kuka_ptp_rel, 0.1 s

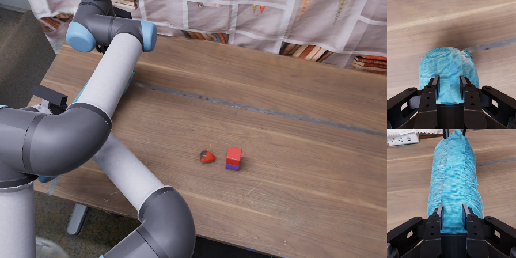R joints -125 -31 47 -127 -130 58, 537 478 147, 68 -14 -72, -19 -98 0, 27. L joints -176 -49 64 -105 -90 15, 747 432 149, 0 0 -100, -20 -98 0, 27. Camera 25 -17 1132, 47 12 -87, 24 -97 0

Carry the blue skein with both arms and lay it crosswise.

R: PTP_REL {A1 -0.45, A2 -1.25, A3 2.69, A4 -2.59, A5 0.60, A6 -1.87}
R: GRIP(0.0)
L: PTP_REL {A1 -0.19, A2 0.30, A3 -0.65, A4 0.46, A5 0.01, A6 -1.31}
L: GRIP(0.1)
